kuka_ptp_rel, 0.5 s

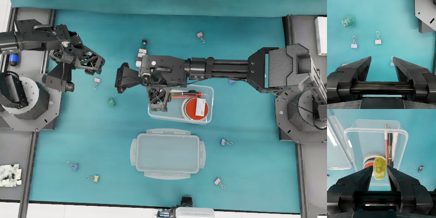R joints -4 36 -26 0 94 0, 26 1 116, -2 -24 -97, 100 -6 -1, 26. L joints 25 -21 46 0 66 130, 95 268 123, 0 1 -100, 26 97 1, 45. Camera -237 -1 969, 24 1 -97, 4 -100 0

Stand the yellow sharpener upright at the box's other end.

R: PTP_REL {A1 0.50, A2 0.87, A3 0.70, A4 0.11, A5 -1.60, A6 0.48}
R: GRIP(0.1)
L: GRIP(46.0)
